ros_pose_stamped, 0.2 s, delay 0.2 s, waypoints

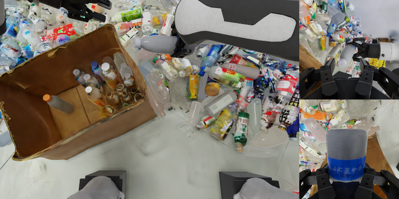R 526 33 408, 2 33 -94, -99 -11 -6, 49. L 560 249 537, -1 -86 -51, -3 -51 86, 52. Camera 172 104 938, 29 2 -96, 1 -100 -1
right_pose: {position: {x: 0.5262, y: 0.0329, z: 0.4084}, orientation: {x: -0.739, y: 0.653, z: 0.102, w: 0.133}}
right_gripper: {position: 0.0490}
left_pose: {position: {x: 0.5604, y: 0.2495, z: 0.5368}, orientation: {x: 0.869, y: -0.016, z: 0.005, w: 0.494}}
left_gripper: {position: 0.0517}

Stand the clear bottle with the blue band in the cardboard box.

right_pose: {position: {x: 0.5520, y: 0.0921, z: 0.4563}, orientation: {x: -0.676, y: 0.691, z: 0.177, w: 0.185}}
right_gripper: {position: 0.0101}
left_pose: {position: {x: 0.5598, y: 0.2437, z: 0.5443}, orientation: {x: 0.866, y: -0.012, z: -0.010, w: 0.499}}
